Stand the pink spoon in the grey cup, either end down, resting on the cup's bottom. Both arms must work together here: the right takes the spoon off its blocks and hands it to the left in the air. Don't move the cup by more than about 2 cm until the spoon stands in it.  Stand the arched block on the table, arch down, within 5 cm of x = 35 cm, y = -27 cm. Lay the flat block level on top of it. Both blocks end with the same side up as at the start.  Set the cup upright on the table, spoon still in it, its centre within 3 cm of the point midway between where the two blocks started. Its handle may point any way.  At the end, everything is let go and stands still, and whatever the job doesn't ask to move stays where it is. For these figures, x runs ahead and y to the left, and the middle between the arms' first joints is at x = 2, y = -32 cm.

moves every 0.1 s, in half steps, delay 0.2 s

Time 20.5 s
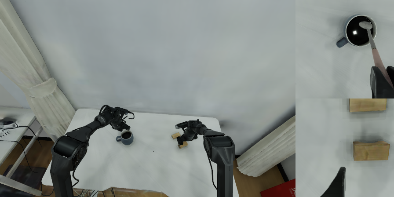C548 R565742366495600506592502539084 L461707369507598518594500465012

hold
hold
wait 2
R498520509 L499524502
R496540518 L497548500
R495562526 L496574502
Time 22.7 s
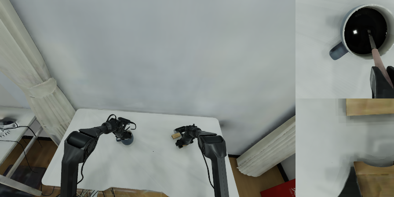C548 R565761369496600506592501540060 L462732369507598517593500463012

R499498502 L494502501500498500534
R500498500 L497502500500498500526
L498502499500500500506
L500500500
hold
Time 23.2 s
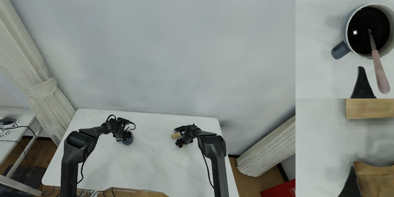C548 R565760370496600506592501540060 L461733369507598518593500464044

hold
R500478500
R500464500
R498454499
R499468494
R500476487
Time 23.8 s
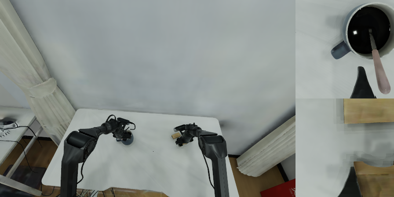C548 R565756372496600509592500540060 L461733369507598518593500464044

R501482486
R501480486
R500480487
R500482487
R501484486
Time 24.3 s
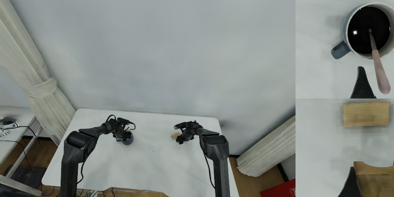C548 R565751372496600509592501539060 L461733369507598518593500464044

R501484486
R501488486
R500494487
R500500487
R501502486
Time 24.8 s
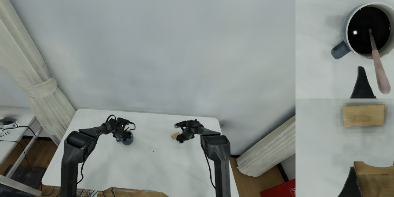C548 R565748372495600509592501539060 L461733369507598518593500464044

R500502487
R500502487
R500500490
R499500494
hold
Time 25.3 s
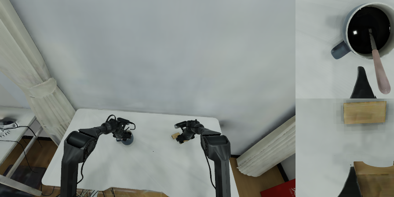C548 R565748371496600507592501539060 L461733369507598518593500464044

hold
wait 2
R484492495500496500490 L498478499
R466486488 L498456499
R441488481501492498490 L487438487500496500500
R423496478501490498490 L476428479503492500500
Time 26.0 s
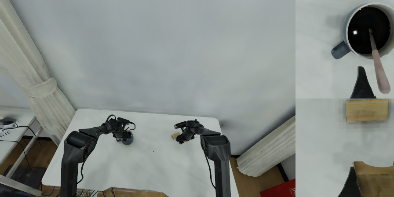C548 R563747370495600507592502540060 L461732369507598517593500464044

R417502476501488498490 L467428471503488500500
R444502487501490498490 L474454475500490500500
R445502489503492500490 L463474463498488499500
R437500489504490501490 L450486450498484499500
R426502485504490501490 L437488440498480499500
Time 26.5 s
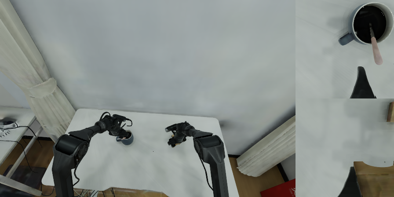C548 R548746364496600504589502546060 L456720365506598518595500469044

R441502491504492501490 L457488461503484500500
R439502490504492501490 L459488465504484498500
R433504488504490501490 L453486460504484498500
R424504486506490499490 L443486450504482498500
R441504491506490499490 L456490462503486500500
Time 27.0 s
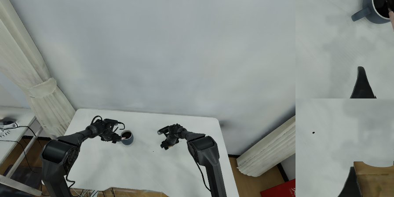C548 R535746360495600504586502551060 L445718355503599517598500480044

R437506493504490501490 L457490464504484498500
R431506494504490501490 L454488458506482499500
R422508489504490501490 L441486449506480499500
R439508490503492500490 L459490462503486500500
R437508486501492498490 L456492462503486500500
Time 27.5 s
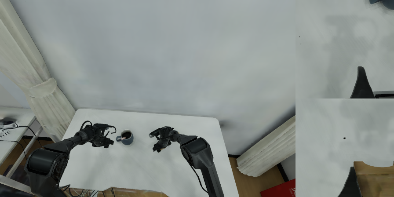C548 R521746356495600505582501557060 L435715346501598517600500492044

R433508485501490498490 L452490457503484500500
R425510482500490500490 L441490446503482500500
R440508486500492500490 L458492459503486500500
R438508484500492500490 L460492461503488500500
R432508482500490500490 L455492457503486500500
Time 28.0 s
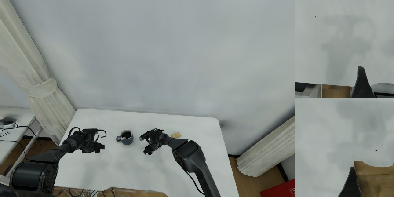C548 R507747352494600506578501563060 L424713337499598517600501504044

R425510482501490498490 L448492449501484498500
R441508484501492498490 L462494457501488498500
R456524488501494498490 L470496464501490498500
R469536494501494498490 L474496465500490500500
R477544497 L476498466498490499500
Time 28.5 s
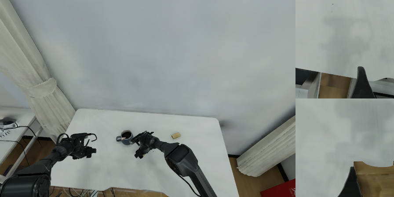C548 R494748347494600505574501568060 L415711330497598519599501513044

R483536499 L482500471498494499500
R488530503 L490502480
R492526507 L498502486
R495526509 L503502490
R495526509 L503502490
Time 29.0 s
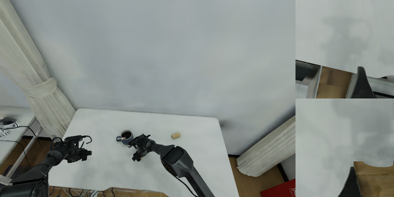C548 R492755346496600504573500568060 L411710327496598519599501517044

R494520511 L503502490
R493518512 L505502491
R493518512 L503502492
R493518512 L502502494
R493514512503498502529
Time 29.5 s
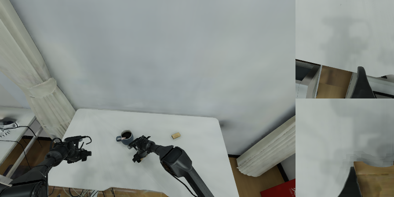C548 R492758345497600503573500568060 L412711326496598518599500517044

R493510512503498502529
R493506512503498502521
R495506509
R497508508
R497508508
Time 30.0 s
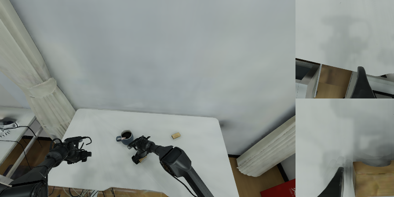C548 R492759346496600504573500568088 L412711325497598518599500517044

R498506506
R498502506
R496500505
R498500503
hold
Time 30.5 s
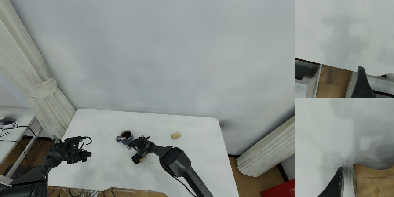C548 R491760346496600504573500569088 L412711325497598518599500517044

hold
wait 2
R500478500
R500456500
R518426509500502500500
R539404518500506500500
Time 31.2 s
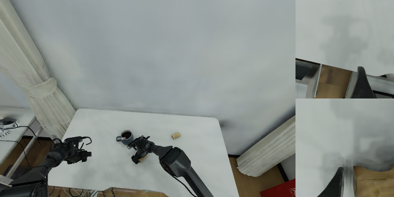C548 R491758347495600505573500569088 L412711325497598518599500517044

R566428526498510499500
R582460534498512499500
R588486534498512499500
R589496532497512498500
R583494537500512500500
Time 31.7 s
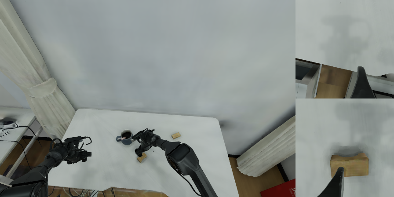C548 R501746354495600507576500565088 L412711325497598518599500517044

R577490541502512501500
R576490542502512504500
R577490541502512504500
R576492539502512504500
R576490539502512504500
